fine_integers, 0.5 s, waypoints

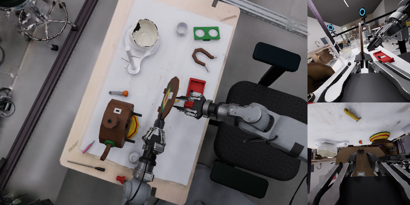R 402 -388 138, 80 33 -50, -34 94 7, 35. L 412 -310 156, 35 -93 -7, -91 -32 -26, 6. Camera 399 -233 1037, 8 -11 -99, -78 -62 1
40212,-38781,13759,-3241,20827,2811,3455,41168,-30976,15596,14289,-13024,16005,598

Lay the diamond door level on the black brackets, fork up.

42686,-37850,12337,-3176,20745,2892,3632,41136,-30985,15547,14239,-13120,16032,0
